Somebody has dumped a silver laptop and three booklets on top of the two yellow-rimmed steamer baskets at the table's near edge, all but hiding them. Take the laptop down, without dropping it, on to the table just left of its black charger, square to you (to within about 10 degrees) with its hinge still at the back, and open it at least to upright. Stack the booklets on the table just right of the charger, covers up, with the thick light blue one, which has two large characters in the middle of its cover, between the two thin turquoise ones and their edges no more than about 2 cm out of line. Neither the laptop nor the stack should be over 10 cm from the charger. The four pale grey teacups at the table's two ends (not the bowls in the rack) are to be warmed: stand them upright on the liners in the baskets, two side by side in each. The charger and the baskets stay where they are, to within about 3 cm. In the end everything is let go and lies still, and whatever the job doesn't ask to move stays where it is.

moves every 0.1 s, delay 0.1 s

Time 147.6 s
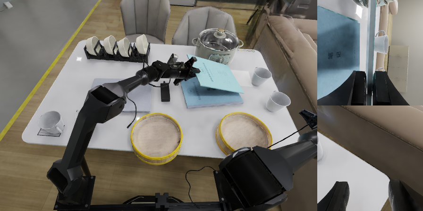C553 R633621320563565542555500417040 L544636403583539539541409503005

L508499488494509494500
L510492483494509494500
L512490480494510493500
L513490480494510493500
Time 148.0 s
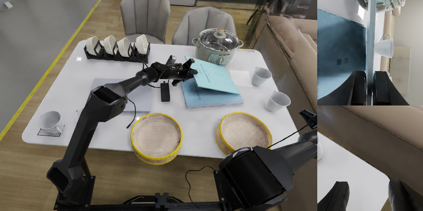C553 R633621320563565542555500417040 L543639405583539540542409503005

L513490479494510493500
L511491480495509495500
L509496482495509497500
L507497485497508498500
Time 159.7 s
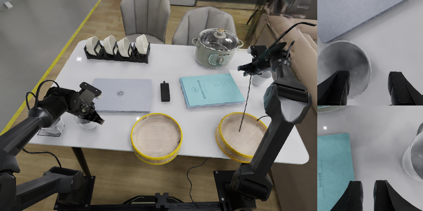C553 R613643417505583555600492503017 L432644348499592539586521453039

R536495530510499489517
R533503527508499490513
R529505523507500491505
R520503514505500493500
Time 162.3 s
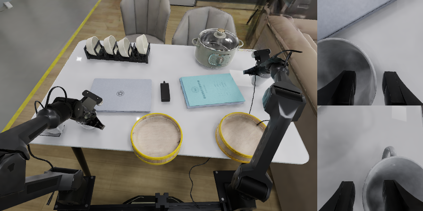C553 R629656427516575565597478502023 L429657350498592539585522453023

R497504499500500501490 L501504499499500499490
R497502499500500502491 L501503498499500500491
R497502499499500502492 L501503498499500500492
R497502499499500502494 L501502498499500499494
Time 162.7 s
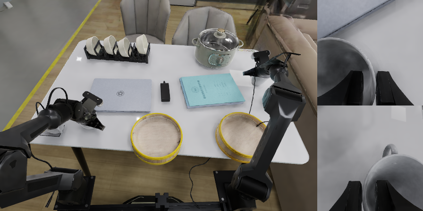C553 R629656427516574565597478502008 L429658350498592540585522453007

R497502499499500501495 L500502498499500500495
R497502499499500501495 L500502498499500500495
R497502499499500501495 L501502498499500499495
R497502499499500501495 L500502498499500500495
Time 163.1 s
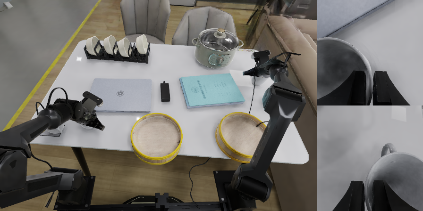C553 R629656427516574565597478502006 L429658350499592540585522452006

R497491498499500501505 L501492498499500500505
R496479497 L501483498
R488468482497499502500 L504467497504501499500
R481458468497498501500 L508452497510503499500
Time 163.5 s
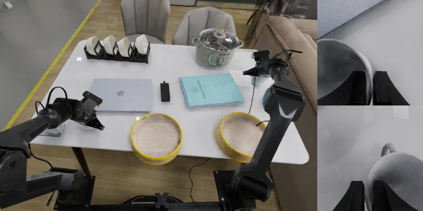C553 R627655424513578562598482503006 L429656348498593537585521452005

R475451456498497500500 L517439499519509498500
R472449451499497499500 L523433499524513498500
R470454447499496499500 L536440494522520498500
R467461445499495499500 L546448490519525498500
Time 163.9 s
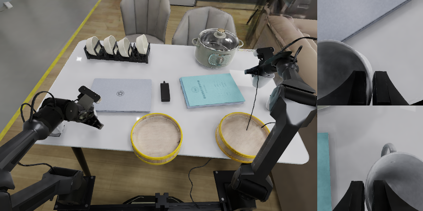C553 R618641408510580559599484505006 L436640346507585553580527447005

R466469443499495499500 L554461487513529498500
R465476442498495500500 L557468486509530498500
R464484441498494500500 L560474485506531499500
R464490441498494501500 L561477484504531500500
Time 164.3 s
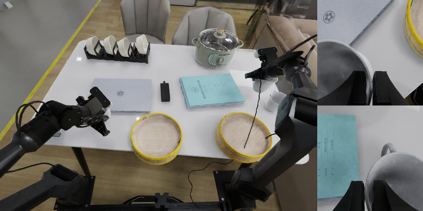C553 R606630388507582557598484510006 L453634339526581552559529425005

R463496440498493501500 L562481484502531501500
R463501441497493501500 L561484484500530502500
R463506441498493501500 L561488485499528503500
R464509441498493501500 L561489484499527503500
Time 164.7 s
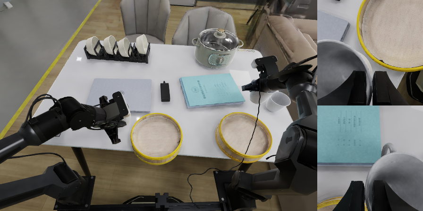C553 R592626366503581558597484517006 L471632332538585538530528409005

R465511443500492501500 L560489483499525503500
R465512445500492500500 L559490483499523503500
R466514448502491499500 L557493483499521503500
R468516450504491499500 L555494483499519502500
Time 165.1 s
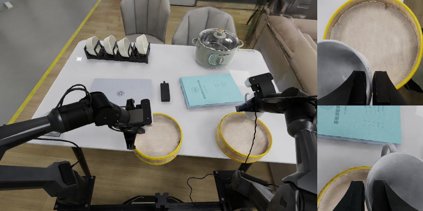C553 R580626345500578562595481524006 L489633325539589523502524403005

R471521454504491499500 L549498485499517503500
R473526459503491499500 L544501486499515503500
R481529472498493501500 L534500489499511502500
R487530484494494503500 L527498491500509501500
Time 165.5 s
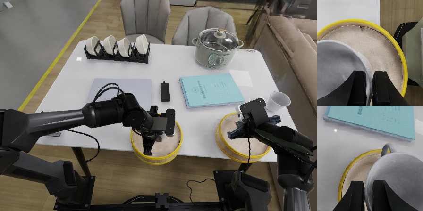C553 R570630329497571570592474530006 L502639320535593513485520403005

R494522496493497503500 L517491495501505499500
R498514503494499503500 L510487498502503497500
R501508506495500503500 L505484499502502496500
R503507508495501503500 L504483500502501495500
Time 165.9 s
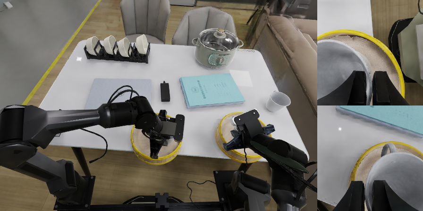C553 R567634326494572569591475533006 L505641319533594511481518404005

R504507508494501502500 L504483500502501495500
R502508508494500503500 L504483500502501495500
R502507507495500503500 L503484500502501496500
R503505506496501502500 L502487500502501497500
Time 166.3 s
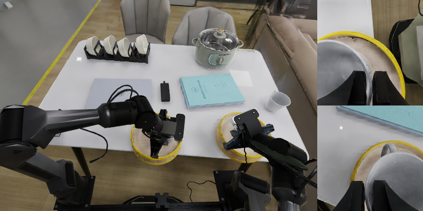C553 R568635327494574567591477534006 L506639319535593512481519404005

R501502504 L501492499
R500501502 L500496499
hold
hold
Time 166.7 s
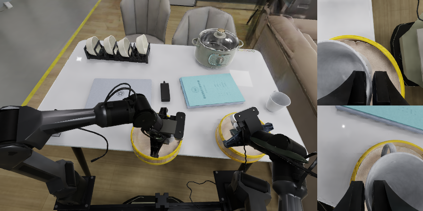C553 R568636328493575565592479534006 L506637319536592512480520404005

hold
hold
hold
hold
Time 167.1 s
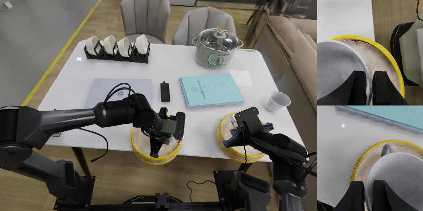C553 R568636328493575565592479534006 L506637319536592512480520404005

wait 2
R500509500 L501509501
R501518500 L502519502
R502527500 L503528502
R501532500 L503535502
R500527501 L502533502
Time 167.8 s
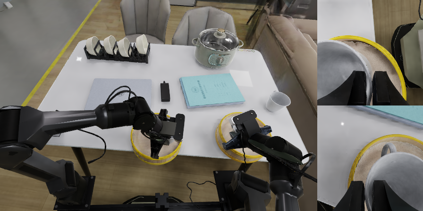C553 R569643327494576565592479534006 L507642319537592513481521404005

R500521502 L502528501
R499516501 L501522501
R499514501 L501520500
R498510500500500501518 L500516500499500500519
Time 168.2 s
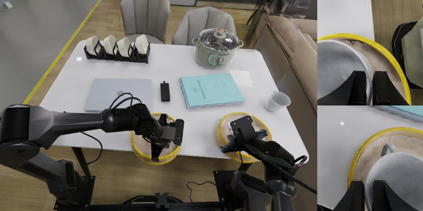C553 R570648328494576565592478533006 L507647319537592513480521404005

R497507500500499501518 L500512500499500501519
R497505499500499501512 L499510499498500501511
R496507497 L498511498
R496507496498499502500 L498511499498499502500
